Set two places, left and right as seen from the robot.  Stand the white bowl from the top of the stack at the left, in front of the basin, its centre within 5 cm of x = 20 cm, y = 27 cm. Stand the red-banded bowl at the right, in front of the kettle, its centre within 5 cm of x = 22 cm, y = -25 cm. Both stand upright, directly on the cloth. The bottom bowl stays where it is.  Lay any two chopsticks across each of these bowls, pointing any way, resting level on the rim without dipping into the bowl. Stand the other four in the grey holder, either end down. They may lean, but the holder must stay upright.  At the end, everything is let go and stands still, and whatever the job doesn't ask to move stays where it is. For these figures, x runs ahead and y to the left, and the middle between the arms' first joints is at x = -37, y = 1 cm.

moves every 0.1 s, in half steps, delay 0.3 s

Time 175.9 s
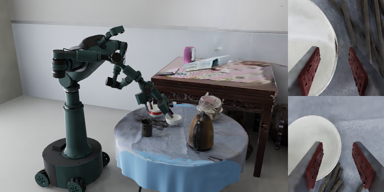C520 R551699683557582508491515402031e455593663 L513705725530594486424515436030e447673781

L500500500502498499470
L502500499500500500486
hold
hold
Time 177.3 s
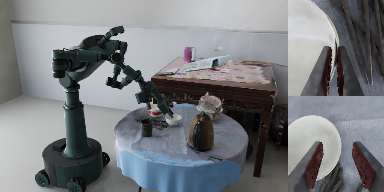C520 R551699683557582508491515402031e455593663 L513702726530595488424516437005e449672779

L582432509
L573444508
L562452505
L533474503
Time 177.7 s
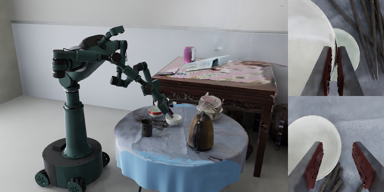C520 R551699683557582508491515402031e455593663 L524689727530594487424516437005e458667773

L509492501
hold
hold
hold
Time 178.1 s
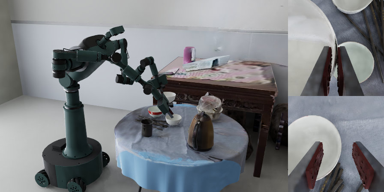C520 R551699683557582508491515402031e455593663 L536679728531594487425516436005e469660769

hold
L510514498e503504508
L533550497501502497496e514514527
L555586499e525522546
L563606509e531522557
L556602518499500503496e528520554
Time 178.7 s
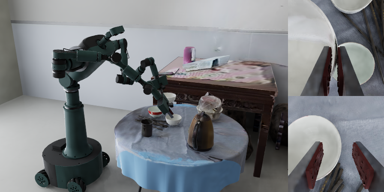C520 R551699683557582508491515402031e455593663 L538682728531594487424516437005e470661771

L536568517e519512536
L514524510e507504514
hold
hold
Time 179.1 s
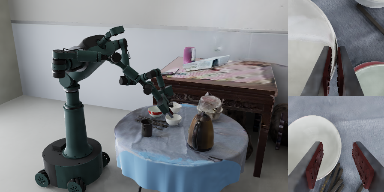C520 R551699683557582508491515402031e455593663 L549703730530595487424516437005e475665781

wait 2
L500504500
L499506498
L499508498
L500508500498498501496
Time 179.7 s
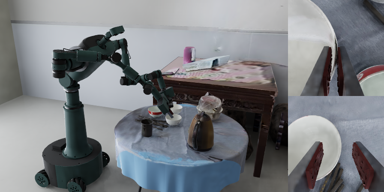C520 R551699683557582508491515402031e455593663 L550705731530595487424516437005e476666782

L500506500
L500506500
L502506499
L500508500e490498491
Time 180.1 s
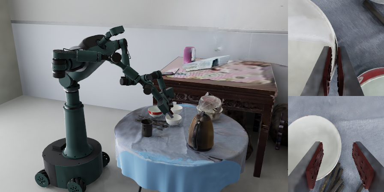C520 R551699683557582508491515402031e455593663 L550706730530594487424515437005e475666782

L500508500e488498490
L499508498
L500506500
hold
